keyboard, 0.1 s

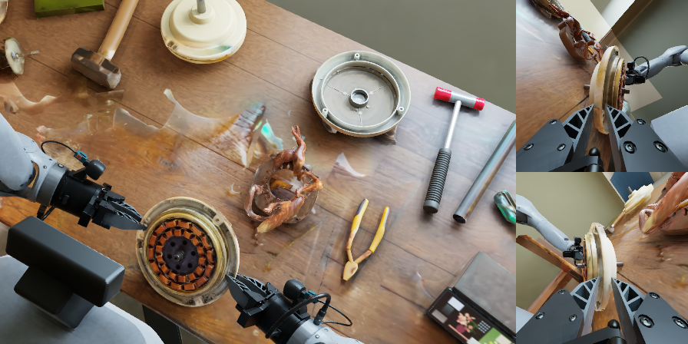R -42 1015 283, -70 23 68, 59 72 36, 16. L -207 1019 376, 89 32 -33, -1 -71 -70, 17. Camera 1087, 0 90 43, 100 0 0

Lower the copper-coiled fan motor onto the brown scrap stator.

R> r2 w1 x16 L> x17
